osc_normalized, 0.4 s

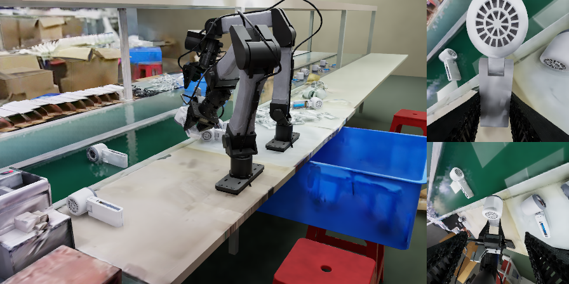R 292 -53 194, 8 51 -86, -44 -75 -49, 94. L 251 55 85, 65 0 -76, -48 -78 -41, 41. Camera -411 1085 460, 46 -83 -33, -87 -49 0

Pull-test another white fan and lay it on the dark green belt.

[0.057, 0.086, 0.000, 0.002, 0.001, -0.004, -1.00, 0.036, 0.017, 0.006, 0.043, -0.052, -0.050, 1.00]
